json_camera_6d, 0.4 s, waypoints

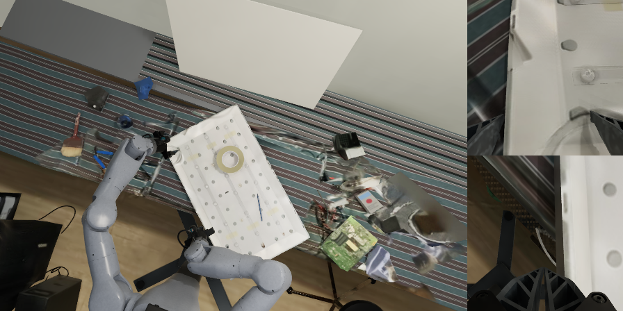R -157 343 1354, -6 -25 97, 89 -45 -6, 0. L -300 -57 1417, 48 -12 87, 46 88 -13, 77. Camera 1415, 0 -13 -99
{"right": {"position": [-0.157, 0.343, 1.354], "rotation": [-0.455, -0.856, -0.245, 0.889, -0.454, -0.062], "gripper": 0.000}, "left": {"position": [-0.300, -0.057, 1.417], "rotation": [0.746, -0.465, -0.476, 0.464, 0.877, -0.129], "gripper": 0.077}}

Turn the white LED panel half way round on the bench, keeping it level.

{"right": {"position": [-0.157, 0.343, 1.354], "rotation": [-0.455, -0.856, -0.245, 0.889, -0.454, -0.062], "gripper": 0.000}, "left": {"position": [-0.299, -0.056, 1.425], "rotation": [0.747, -0.464, -0.476, 0.463, 0.877, -0.129], "gripper": 0.078}}
